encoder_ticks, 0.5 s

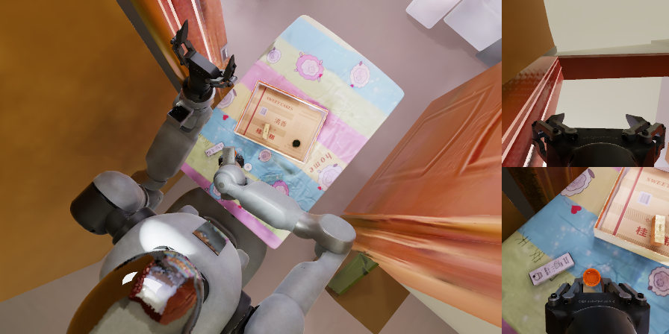R joints -16 84 -79 94 104 -21 62, 301 157 15, 31 26 -91, 64 -76 0, 29. L joints 69 -84 -38 -127 -1 -36 1, 376 234 747, 30 -7 95, 8 -99 -10, 102. Camera 200 -11 1329, 8 6 -99, 65 -76 1
1868,2998,1152,3121,3234,1805,2755,29,2837,1089,1613,597,2037,1643,2064,102

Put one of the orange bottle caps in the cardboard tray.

1898,2991,1190,3190,3291,1790,2823,0,2837,1089,1613,597,2037,1643,2064,102
